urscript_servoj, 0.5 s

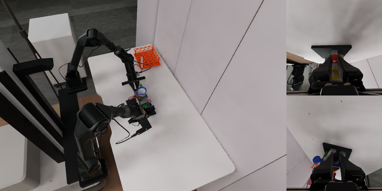R joints 22 100 -50 25 20 87, 332 -126 85, 32 32 -89, -94 -3 -35, 16. L joints -10 121 -68 -57 49 -58, 362 103 56, 1 -64 -77, 100 3 0, 14. Camera 134 -627 959, 22 58 -78, 93 -36 0
servoj([0.3927, 1.7436, -0.8649, 0.4286, 0.3445, 1.5229]) # right
rq_move(214) # right
servoj([-0.1802, 2.1090, -1.1824, -0.9922, 0.8482, -1.0139]) # left
rq_move(219) # left

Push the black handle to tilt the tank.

servoj([0.3792, 1.7800, -0.8760, 0.4617, 0.3264, 1.4791]) # right
rq_move(255) # right
rq_move(255) # left
